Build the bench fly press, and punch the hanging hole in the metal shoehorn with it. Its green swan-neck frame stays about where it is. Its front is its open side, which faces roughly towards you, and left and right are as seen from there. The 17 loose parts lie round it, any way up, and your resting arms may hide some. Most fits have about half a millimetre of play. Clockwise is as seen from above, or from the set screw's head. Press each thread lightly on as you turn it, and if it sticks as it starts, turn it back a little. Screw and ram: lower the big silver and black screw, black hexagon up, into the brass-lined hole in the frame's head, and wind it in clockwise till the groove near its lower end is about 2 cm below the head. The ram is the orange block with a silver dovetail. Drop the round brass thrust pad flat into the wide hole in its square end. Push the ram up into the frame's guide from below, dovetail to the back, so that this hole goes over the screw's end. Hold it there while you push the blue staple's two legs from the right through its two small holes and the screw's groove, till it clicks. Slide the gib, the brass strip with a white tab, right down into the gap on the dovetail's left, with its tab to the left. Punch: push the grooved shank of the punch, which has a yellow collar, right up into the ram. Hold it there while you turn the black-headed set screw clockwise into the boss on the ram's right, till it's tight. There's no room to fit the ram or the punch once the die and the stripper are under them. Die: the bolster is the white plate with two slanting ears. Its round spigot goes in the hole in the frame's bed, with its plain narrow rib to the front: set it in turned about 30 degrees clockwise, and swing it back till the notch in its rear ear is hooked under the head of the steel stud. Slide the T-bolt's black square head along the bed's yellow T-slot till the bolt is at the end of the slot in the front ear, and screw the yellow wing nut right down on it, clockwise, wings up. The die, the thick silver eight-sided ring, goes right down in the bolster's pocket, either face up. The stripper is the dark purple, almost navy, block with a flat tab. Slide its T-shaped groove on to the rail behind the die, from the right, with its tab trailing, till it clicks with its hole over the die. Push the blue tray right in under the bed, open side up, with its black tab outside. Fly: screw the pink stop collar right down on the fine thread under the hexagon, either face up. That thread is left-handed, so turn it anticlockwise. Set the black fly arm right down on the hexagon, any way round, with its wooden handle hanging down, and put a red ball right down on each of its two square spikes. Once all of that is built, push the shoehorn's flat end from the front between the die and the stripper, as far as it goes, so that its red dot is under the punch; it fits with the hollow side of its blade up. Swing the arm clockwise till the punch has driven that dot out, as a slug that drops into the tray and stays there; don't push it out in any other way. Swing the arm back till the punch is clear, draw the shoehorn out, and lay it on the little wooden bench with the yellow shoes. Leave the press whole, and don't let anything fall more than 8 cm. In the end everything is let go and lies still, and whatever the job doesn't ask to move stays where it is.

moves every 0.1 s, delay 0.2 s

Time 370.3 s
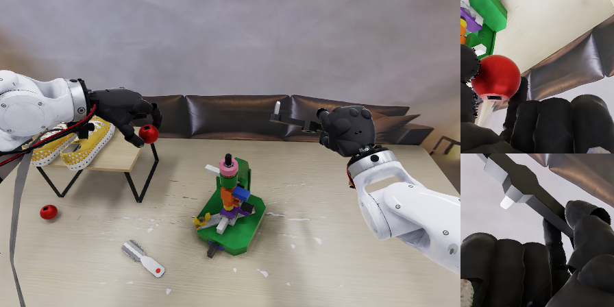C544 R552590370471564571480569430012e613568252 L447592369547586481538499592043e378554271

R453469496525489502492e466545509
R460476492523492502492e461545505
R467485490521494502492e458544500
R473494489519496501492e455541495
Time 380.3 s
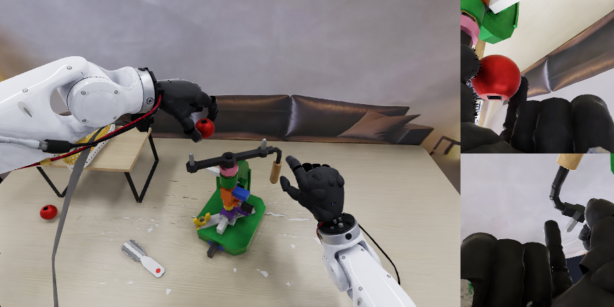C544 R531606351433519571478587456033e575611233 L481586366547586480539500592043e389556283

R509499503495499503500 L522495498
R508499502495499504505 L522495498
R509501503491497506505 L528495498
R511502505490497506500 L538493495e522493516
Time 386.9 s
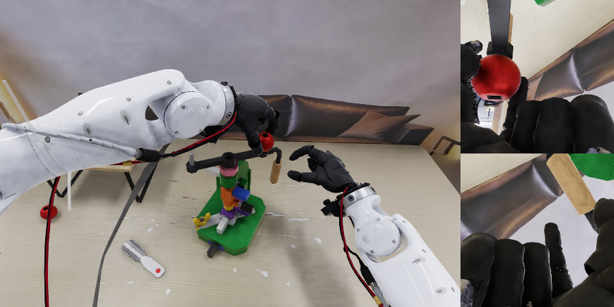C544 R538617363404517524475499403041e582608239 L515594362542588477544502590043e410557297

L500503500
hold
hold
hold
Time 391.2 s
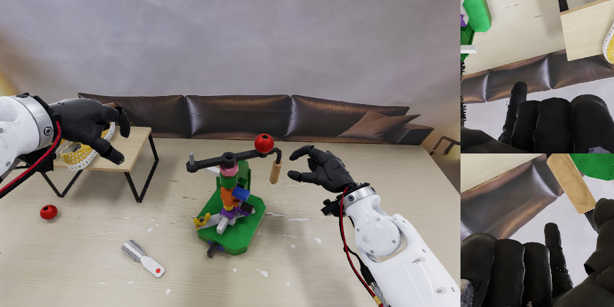C544 R538617363404517524475499403041e582608239 L437583347548587506487500599059e368546245

L477512499500495500500
L472515500500494500500
L466520500499492500500
L478513500499495500500
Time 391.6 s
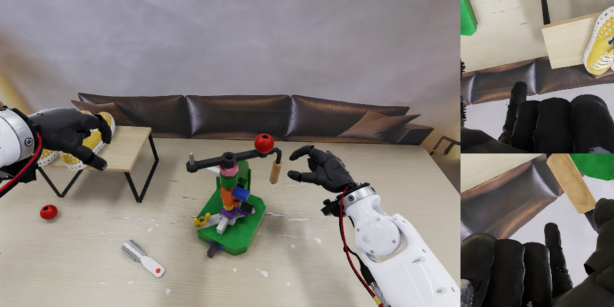C544 R538617363404517524475499403041e582608239 L427588346548587510479500598059e367545238

L478515499499495500500
L473517501500494500500
L467522501499493500500
L479515500500495500500
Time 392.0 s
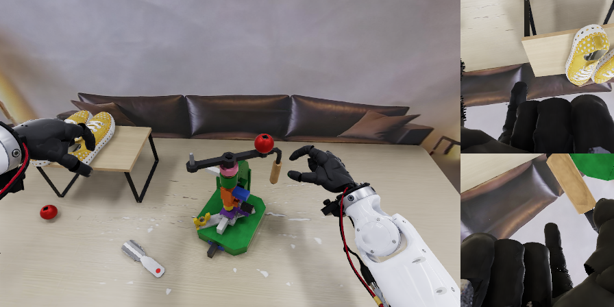C544 R538617363404517524475499403041e582608239 L418593347547587514473500596059e366544235

L479515500500495500500
L474518501500494500500
L467522501499493500500
L478515500499495500500
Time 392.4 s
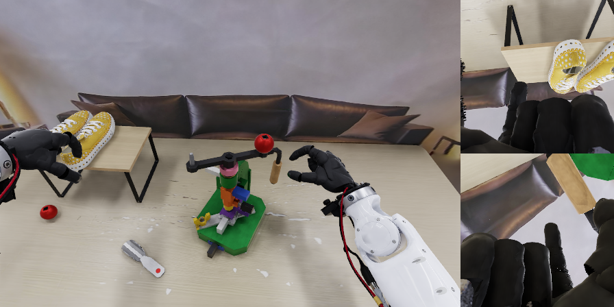C544 R538617363404517524475499403041e582608239 L407600348546587518464499593059e366543233

L479516500499495500505
L475519502500495500505
L471525502500494500500
L482517501499496499500
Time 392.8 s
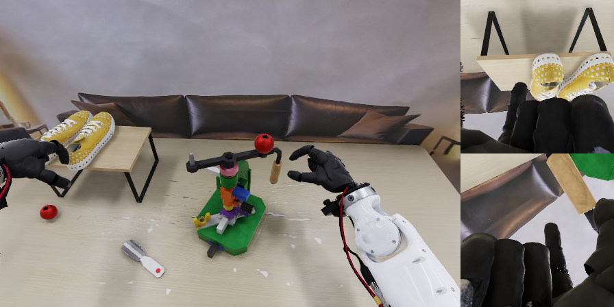C544 R538617363404517524475499403041e582608239 L398605348544587521458499591061e366543232

L482518502499496499500
L478521505500495500500
L473528504499494500500
L483519502499496500500
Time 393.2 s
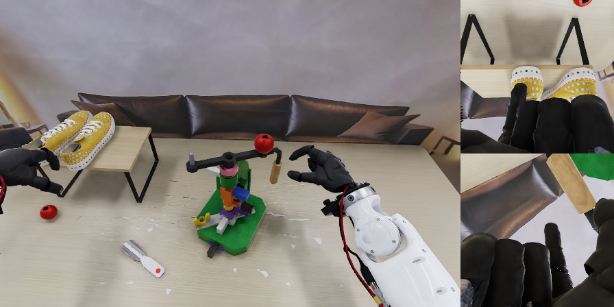C544 R538617363404517524475499403041e582608239 L387614350543587525451499587063e366544234

L484519502500496500500
L480523505500496500500
L475529504499495500500
L484519503500496500500
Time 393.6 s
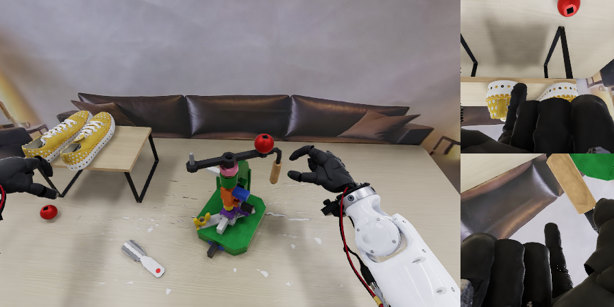C544 R538617363404517524475499403041e582608239 L379622351542587528445499584063e367546237

L484519503500496500500
L480523506500496500500
L475529505499495500500
L484519503499496500500
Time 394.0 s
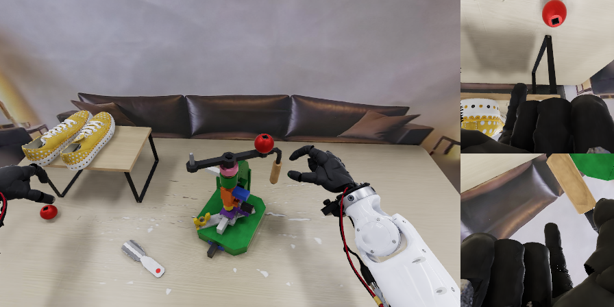C544 R538617363404517524475499403041e582608239 L371630353540586531440499580063e367549242

L484519503499496500500
L479523505500495500500
L476527504500495500500
L484519502500497500500
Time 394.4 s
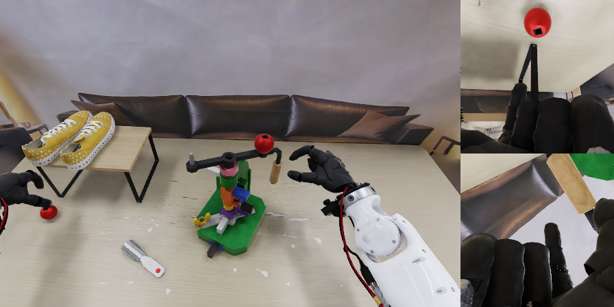C544 R538617363404517524475499403041e582608239 L363639356538586533435500576063e368554247

L487516502500497501500
L487515503500497500500
L489515502
L490511502499498500500
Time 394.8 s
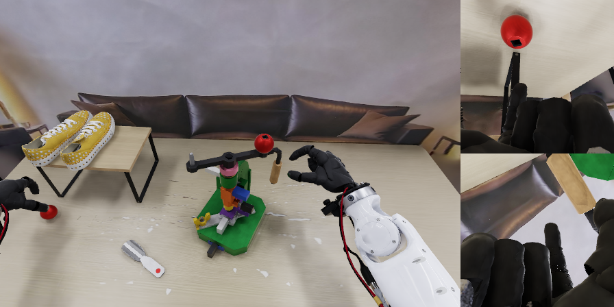C544 R538617363404517524475499403041e582608239 L356646357536586535431499573063e370558251

L492509502
L494508502500498500500
L495507501
L496507501
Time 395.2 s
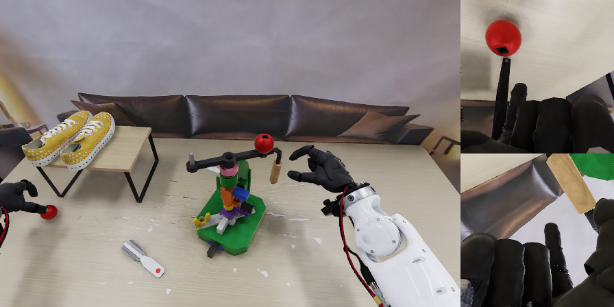C544 R538617363404517524475499403041e582608239 L352650358536586535430500571063e372561254

L496506501
L495506501500499500500
L497504500
L500502500
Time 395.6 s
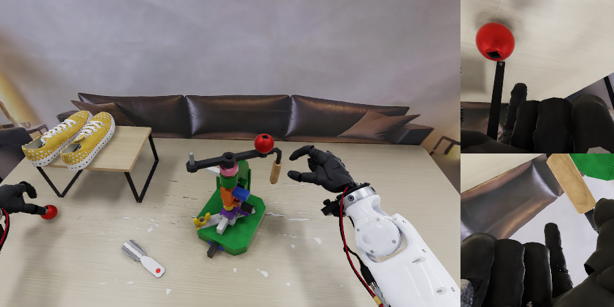C544 R538617363404517524475499403041e582608239 L350653358535586536429500570063e373563256

hold
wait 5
L503511501500493500500
L505519501500487500500
L510519501500490500500
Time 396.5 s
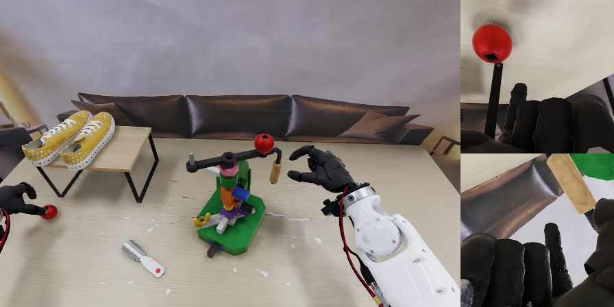C544 R538617363404517524475499403041e582608239 L350654359534586537427500568063e374564257

L507515502500493500493
L504512503500495499493
L503510503500496500500
L501507502500496500500
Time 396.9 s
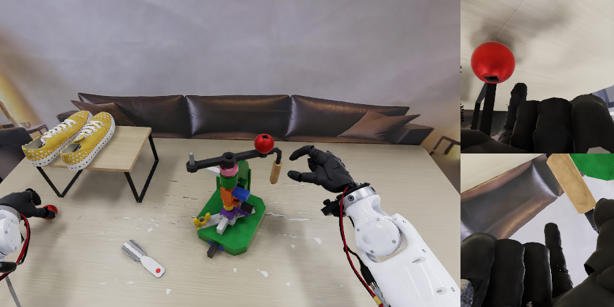C544 R538617363404517524475499403041e582608239 L352661359529586541418500557061e376569260

L502505501
L501504501
L500505502
L501506503
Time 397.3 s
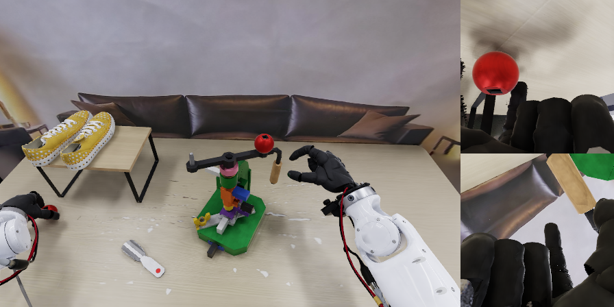C544 R538617363404517524475499403041e582608239 L353664359527586542416500554059e378571261

L501506502
L501503501
hold
L500499501500500500460
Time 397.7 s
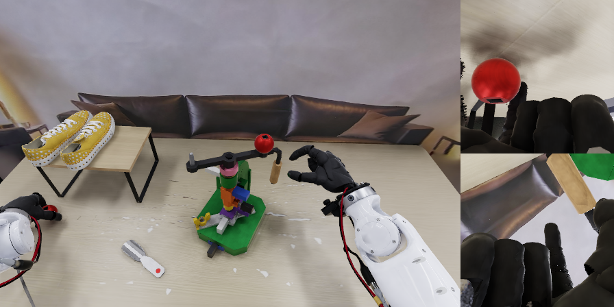C544 R538617363404517524475499403041e582608239 L353666360527587542416500554059e380573263

L500499501500500500460
L500499501500500500460
L500500501500500500460
L500500501500500500460
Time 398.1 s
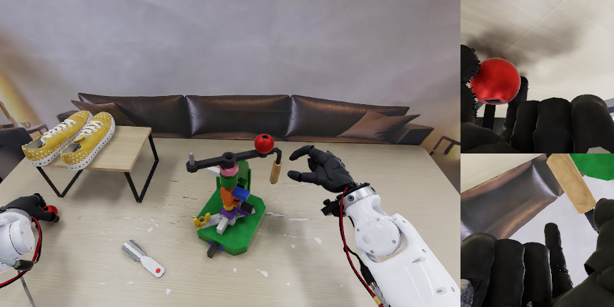C544 R538617363404517524475499403041e582608239 L353666360527587542416500554044e380573263

hold
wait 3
L501485500
L501471500
L509464500501507500490
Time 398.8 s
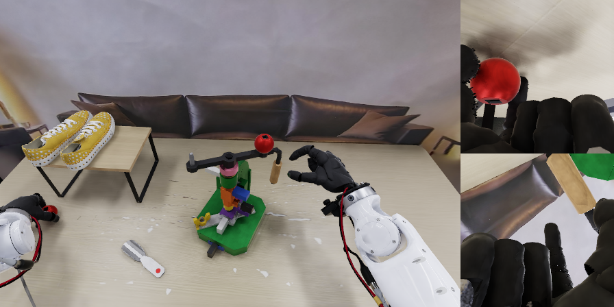C544 R538617363404517524475499403041e582608239 L353666360527587542416500554044e379572262

L520466500501514500490
L527475497500517500490
L529479496500518500490
L530481496500518500490
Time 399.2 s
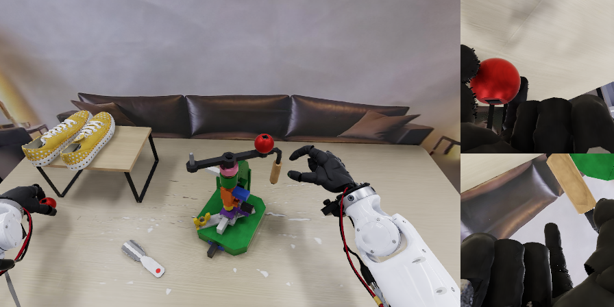C544 R538617363404517524475499403041e582608239 L358655360531587539422500562044e374565257

L530480496501518500490
L518487498501511500490
L520485497500511500490
L530480496500516500490
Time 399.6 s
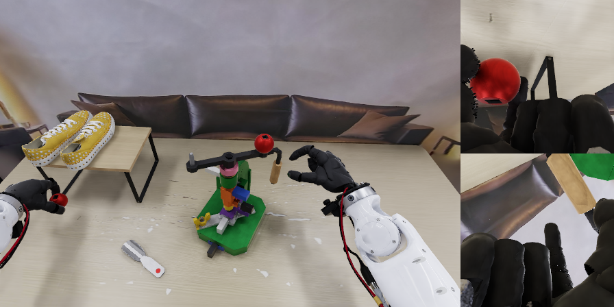C544 R538617363404517524475499403041e582608239 L371647358540587528442500582044e371558252

L538473497500519500490
L540472497500519500490
L542469498501519500490
L543467499501519500490
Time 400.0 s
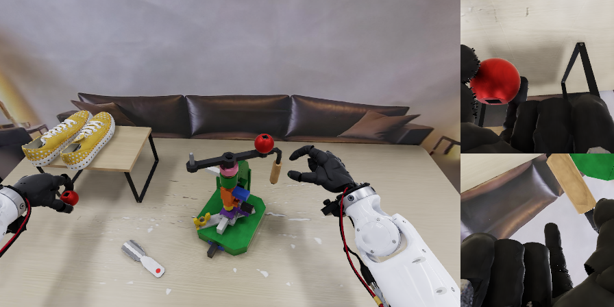C544 R538617363404517524475499403041e582608239 L384640356545588516463501593044e369555249

L545465499501518499490
L546464499501518499490
L547464498501518500490
L547463499502517500490
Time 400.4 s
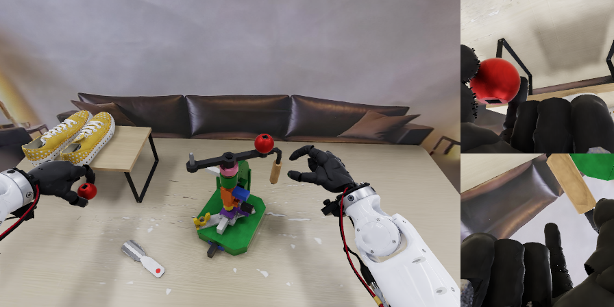C544 R538617363404517524475499403041e582608239 L400631354548588504487502599044e368552247

L548462499502516500490
L549463499501517500490
L550463499501517499490
L549463500501516499490
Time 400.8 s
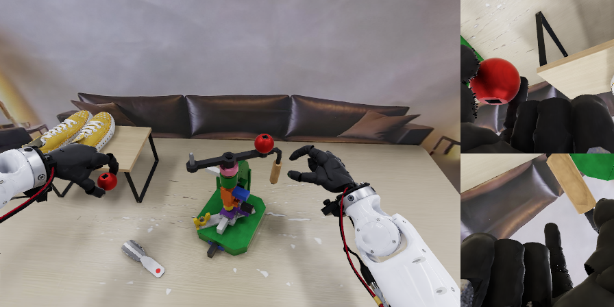C544 R538617363404517524475499403041e582608239 L421616352546588491515503599044e369550249

L549463499501515499490
L549462499502514500490
L549462498502514500490
L550462498501515499490
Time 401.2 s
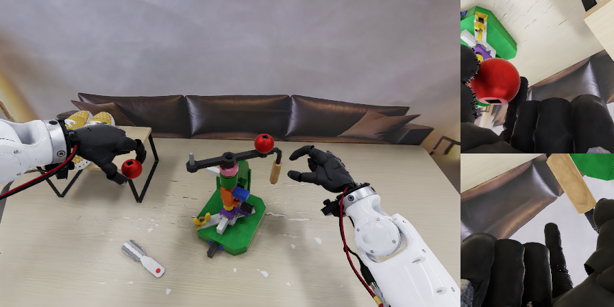C544 R538617363404517524475499403041e582608239 L441603351543588480536504593044e371550257

L549462499501514499490
L547463500501514500490
L547464499501514500490
L547465499501513499490
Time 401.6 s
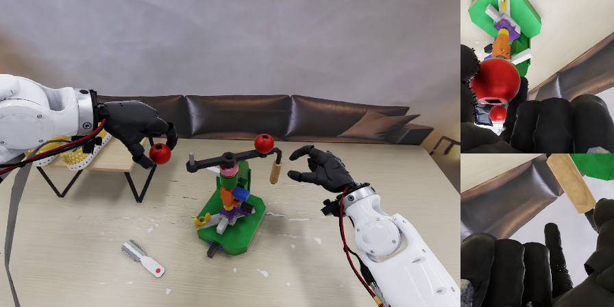C544 R538617363404517524475499403041e582608239 L461590350538588471555504584044e376549267

L528481500501507499490e513490518
L509497502e504494505
L499507502
L500506500
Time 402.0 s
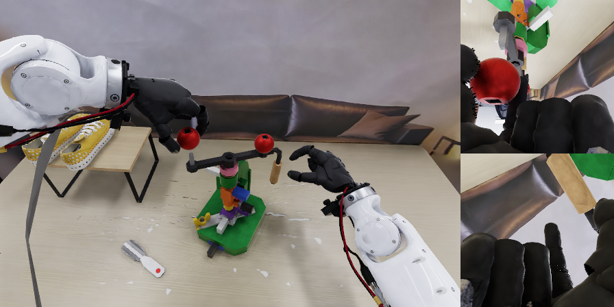C544 R538617363404517524475499403041e582608239 L475580349534588467566503575044e382546277

L500504500
hold
hold
hold
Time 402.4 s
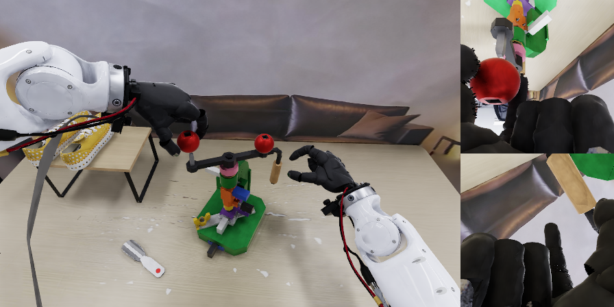C544 R538617363404517524475499403041e582608239 L475582349534588467566503575044e382546277

L502502499500501501490
L503505499
L503505499
L501505500500499501490
L501506500
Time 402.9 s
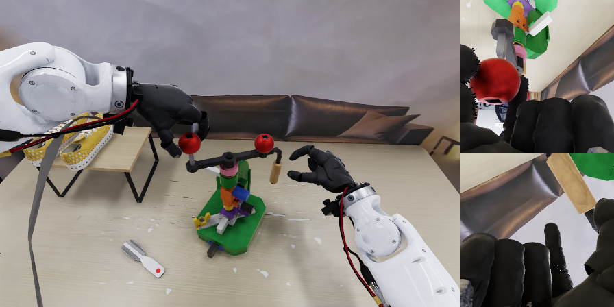C544 R538617363404517524475499403041e582608239 L475583349532588466566504575044e383546278

L502505499
L502505499
L501504499
L500504499
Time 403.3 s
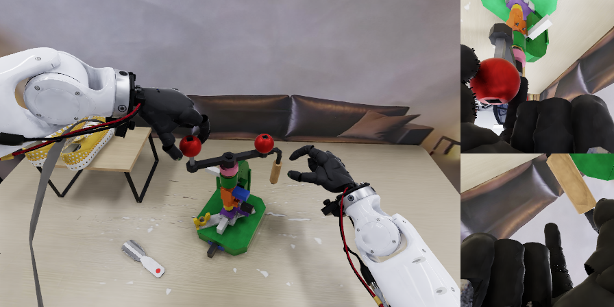C544 R538617363404517524475499403041e582608239 L475585349532589467565505575044e383547278

L500503499
L500503499
L500505499
L500507500
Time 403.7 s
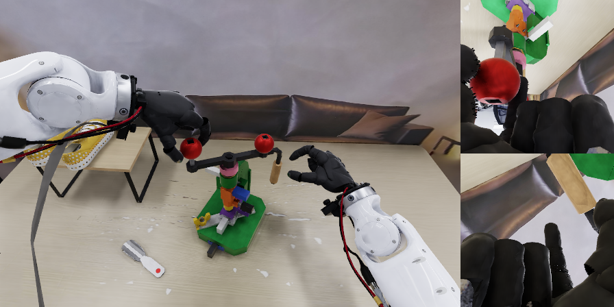C544 R538617363404517524475499403041e582608239 L476587349532589467566505575044e383547278

L500506499
L500500500
L500500500
hold
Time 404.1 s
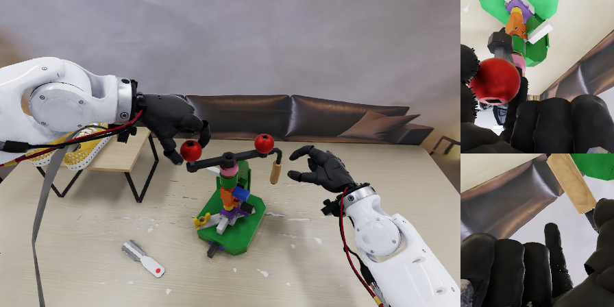C544 R538617363404517524475499403041e582608239 L475589349532589467565505575044e383548278

hold
L501500500500504500490
L502501499501507501490
L501500500502503500490
L501500499502498499490
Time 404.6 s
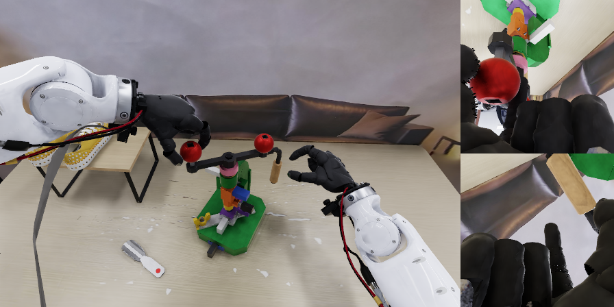C544 R538617363404517524475499403041e582608239 L475589349530589466568505573044e383548278

L500500498501494498490
L499500498500491497490
L499500498498492498490
L499500499498495499490
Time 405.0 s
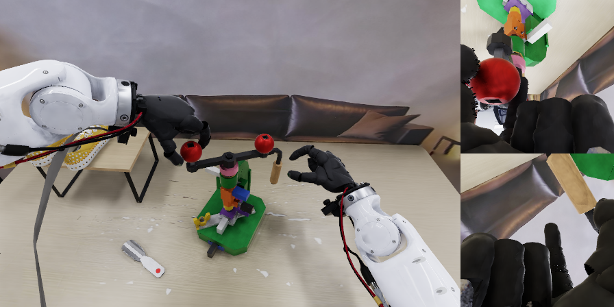C544 R538617363404517524475499403041e582608239 L475589349533589469565502576044e382548277

L500499501498502500490
L500499502497507500490
L501499504498508501490
L502499504499508502490
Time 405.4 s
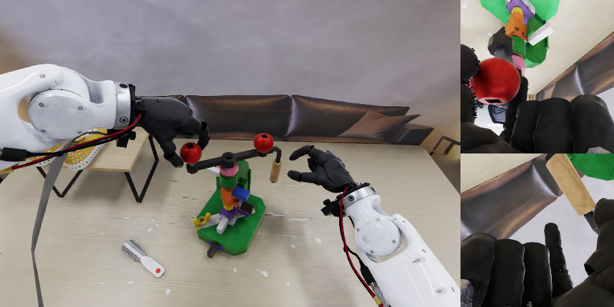C544 R538617363404517524475499403041e582608239 L475590349535588466563504577044e382549277

L502499502500504502490
L502498501501498502490
L502499498502493502490
L502499496503491501490
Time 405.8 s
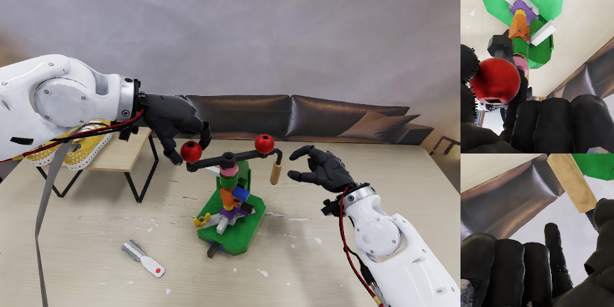C544 R538617363404517524475499403041e582608239 L475590350530588463569507572044e384548280

L502499496503494499490
L501499497502496498490
L501499498500502498490
L501499499499507498490
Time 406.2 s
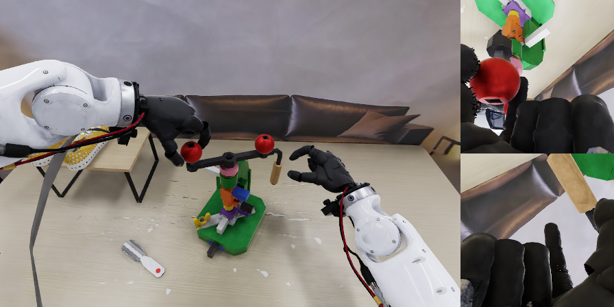C544 R538617363404517524475499403041e582608239 L475590350532590469561505579044e382548277

L501499501499505499490
hold
hold
hold
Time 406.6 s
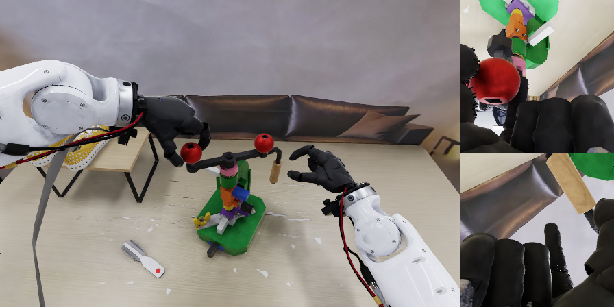C544 R538617363404517524475499403041e582608239 L475590349532589467565505576044e383548278

hold
L500500500
L500501500
L500503500
L500504500
L500504500
L500504500
L500506500
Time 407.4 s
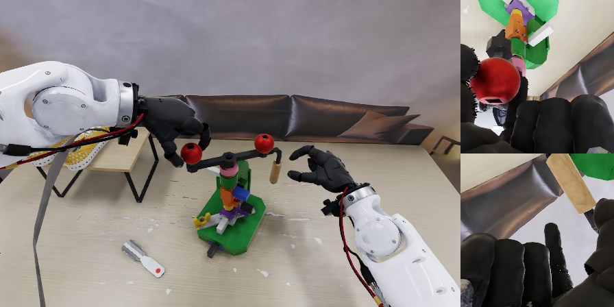C544 R538617363404517524475499403042e582608239 L475590349532589467565505576044e383549278

L500508500
L500507499
L500505499
L500505499
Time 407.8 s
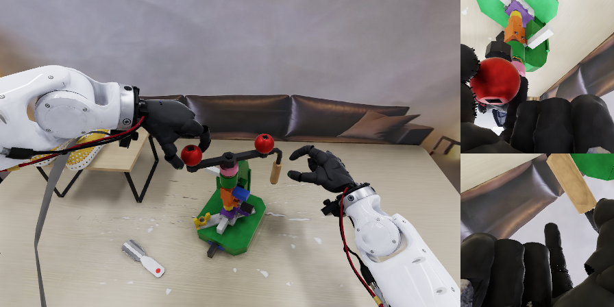C544 R538617363404517524475499403042e582608239 L475592350532589467565505576044e383549278

L500505499
L500504499
L500502500
hold
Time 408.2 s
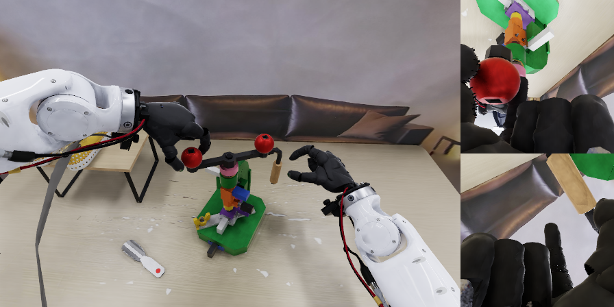C544 R538617363404517524475499403042e582608239 L475593349532589467565505576044e383550278

L500502499
L500502499
L500502499
L501502499
L500502499
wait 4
L500500500
hold
hold
hold
L500500500500500500518
L500500500500500500518
L500500500500500500515
hold
hold
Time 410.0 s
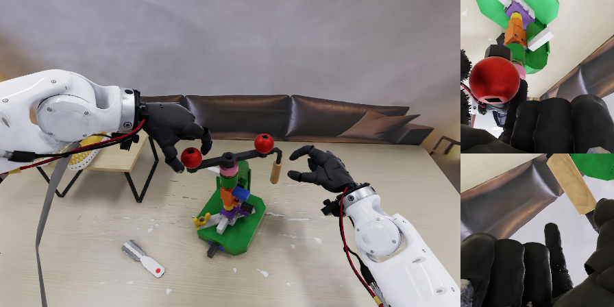C544 R538617363404517524475499403042e582608239 L475594350532589467565505576054e383550278

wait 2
L500489500
L500478500
L492467499502501501500
L484463497503502501500
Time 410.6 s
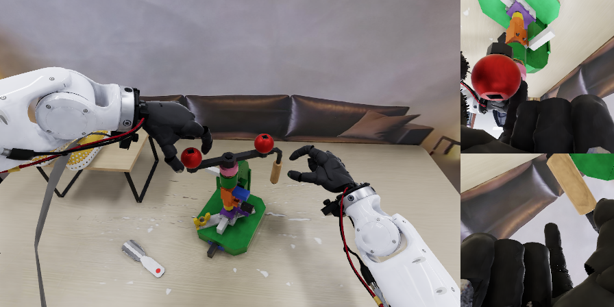C544 R538617363404517524475499403042e582608239 L475591349532588466565506576055e383549277

L474471496504502501500
L468480495505503502500
L467486494504503503500
L468498494504503502500
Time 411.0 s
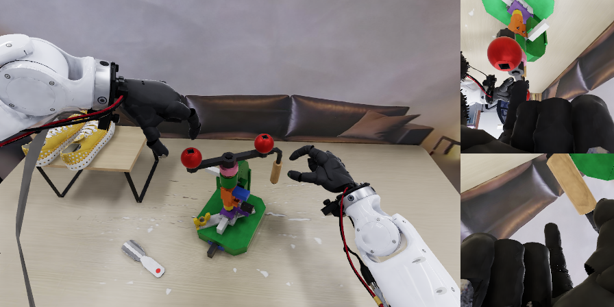C544 R538617363404517524475499403042e582608239 L468580347529590468568504573055e380545274

L468510493504503502500
L468517492503502502500
L474523493502502502500
L477529494502502502500
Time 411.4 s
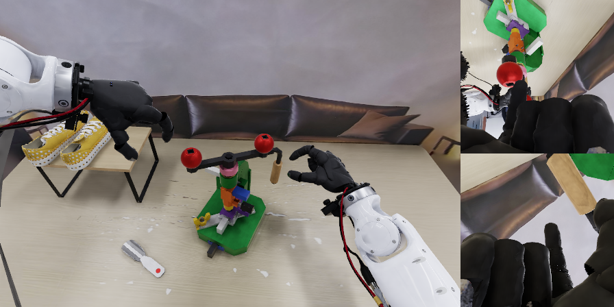C544 R538617363404517524475499403042e582608239 L457580345525593472571502570055e375545267

L479531493501502501500
L480532494501501501500
L481534495501501501500
L483534495500501501500
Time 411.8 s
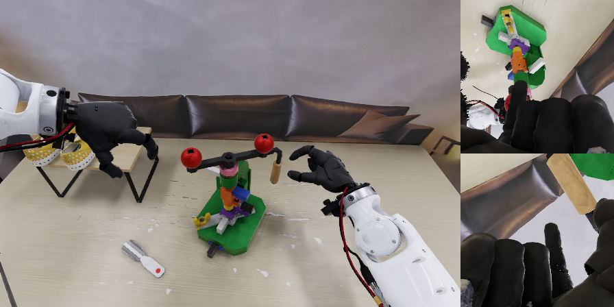C544 R538617363404517524475499403042e582608239 L447589343522594475574501567055e372547261

L483535495500501501500
L484535495501501501500
L484535495
L485535495500500501500
